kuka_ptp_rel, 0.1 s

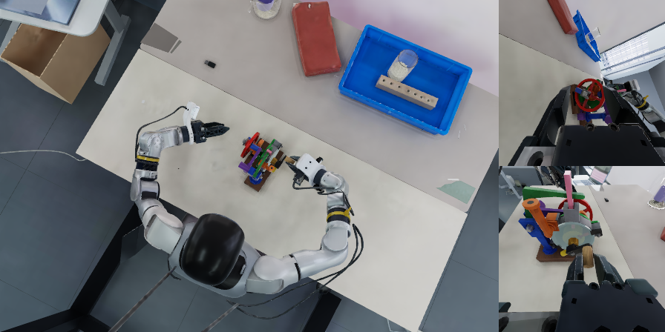R joints -68 -59 88 28 67 -17 51, 334 -79 95, 19 85 -49, 98 -20 3, 15. L joints -27 40 12 17 -77 67 -23, 347 145 117, 61 -75 -26, -24 -49 84, 49. Camera 49 -72 1468, 16 7 -98, 40 -91 0

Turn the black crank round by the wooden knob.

R: PTP_REL {A1 -0.21, A2 -0.96, A3 0.13, A4 -1.84, A5 -0.06, A6 0.42, A7 -0.78}
R: GRIP(0.0)
L: GRIP(49.6)
